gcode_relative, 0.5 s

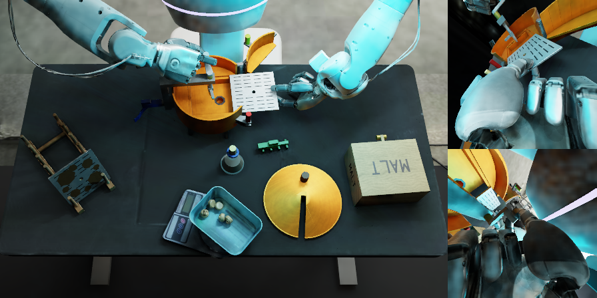R 251 -22 222, -51 50 -70, -74 -67 6, 13, tips -43 -85 196, -41 -106 196, -24 -78 97, -3 -79 92, 16 -86 82. L 276 155 88, -32 -95 -6, -13 11 -99, 2, tips -38 92 188, -39 101 188, -24 80 99, -4 81 93, 15 86 83. Camera 988 7 1223, -43 1 -91, 2 100 0

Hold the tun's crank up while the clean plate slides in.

T1 G91 G1 X0.0 Y0.0 Z0.0 A0.0 B0.0 C0.0 S6.5
T2 G91 G1 X4.4 Y-57.0 Z-2.4 A6.3 B1.0 C2.2 S0.0
